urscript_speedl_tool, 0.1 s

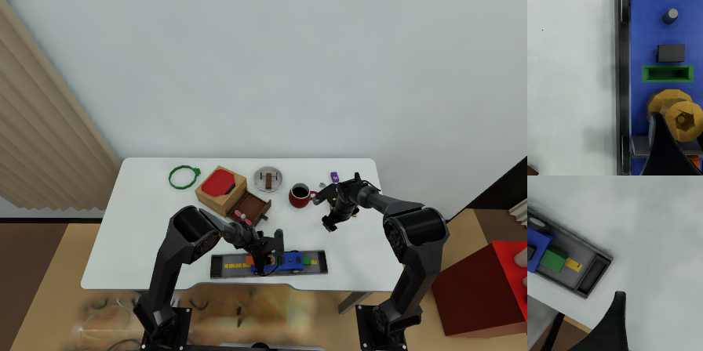R 242 898 422, 1 100 2, 81 -2 59, 74. L 4 994 328, 34 94 1, 3 0 -100, 26. Camera 1065, -1 82 57, 100 1 0

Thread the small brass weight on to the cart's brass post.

speedl(in_tool([0.000, 0.000, 0.000, 0.00, 0.00, 0.00]), a=5) # right
rq_move(64) # right
speedl(in_tool([-0.008, -0.008, 0.006, 0.00, 0.00, 0.00]), a=5) # left
rq_move(255) # left
